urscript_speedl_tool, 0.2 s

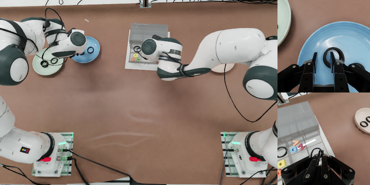R 103 980 545, 23 91 35, 87 -3 -50, 8. L -428 1007 626, -36 86 35, 70 0 71, 28. Camera 1046, -3 95 32, 100 3 0

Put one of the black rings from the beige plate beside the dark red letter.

speedl(in_tool([-0.008, -0.001, 0.026, 0.00, 0.00, 0.00]), a=5) # right
rq_move(255) # right
speedl(in_tool([0.000, 0.000, 0.000, 0.00, 0.00, 0.00]), a=5) # left
rq_move(174) # left
